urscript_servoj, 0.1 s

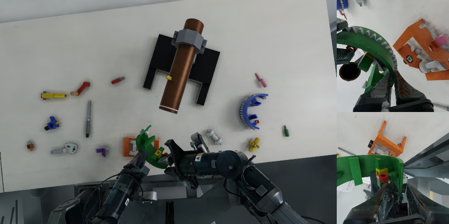R joints 40 89 -42 67 48 50, 141 5 155, -18 72 -67, -87 -43 -24, 33. L joints -80 74 -20 84 35 -5, 170 84 125, 66 -37 -66, -32 66 -69, 6. Camera 296 -17 696, 2 1 -100, -5 -100 -1
servoj([0.7001, 1.5608, -0.7392, 1.1717, 0.8458, 0.8774]) # right
rq_move(169) # right
servoj([-1.4012, 1.2883, -0.3409, 1.4588, 0.6181, -0.0933]) # left
rq_move(239) # left

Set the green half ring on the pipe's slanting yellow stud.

servoj([0.7111, 1.5714, -0.7266, 1.1851, 0.8347, 0.8524]) # right
rq_move(172) # right
rq_move(255) # left
